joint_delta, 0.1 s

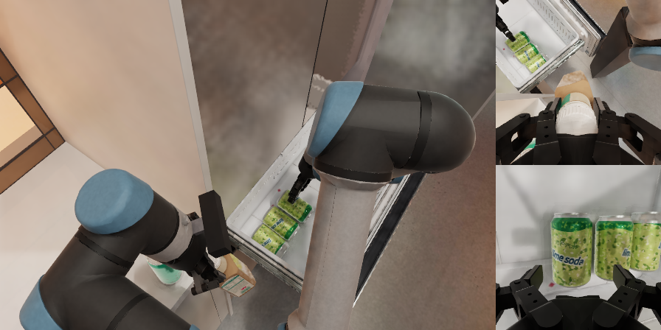R joints -212 -46 109 -139 -78 113, 526 -370 117, -10 31 -95, -52 80 31, 85. L joints -235 -109 124 -118 -105 42, 281 -33 515, -9 -33 -94, -98 17 3, 38. Camera 70 -8 1152, 50 -21 -84, -39 -92 0

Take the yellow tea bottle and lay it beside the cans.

R500500500500500500501 L499503499498498503476
